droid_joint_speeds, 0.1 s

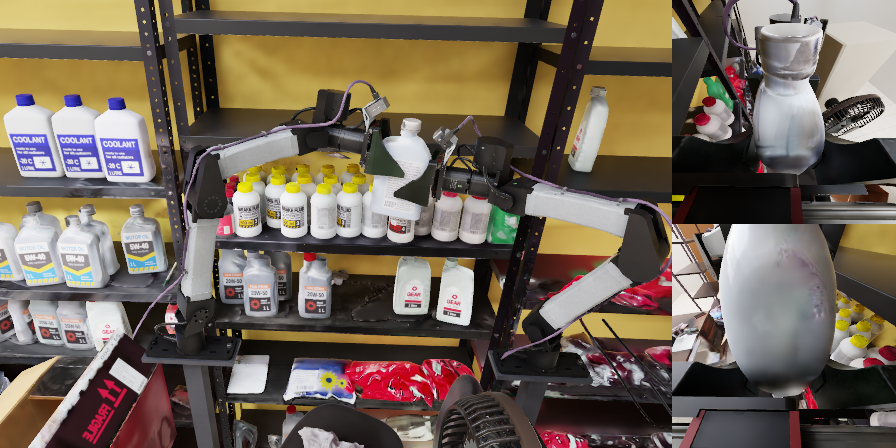R joints 50 60 55 6 -24 1, 180 -73 566, 27 96 2, 96 -27 -1, 63. L joints -54 102 109 -17 50 6, 178 -67 616, -26 -96 -10, -97 26 2, 61. Camera -806 45 986, 88 3 -47, 4 -100 2

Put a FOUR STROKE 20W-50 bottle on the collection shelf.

[0.00, -0.01, 0.00, -0.01, 0.00, 0.01, 0.74, 0.00, 0.01, 0.03, -0.01, 0.01, 0.01, 0.73]
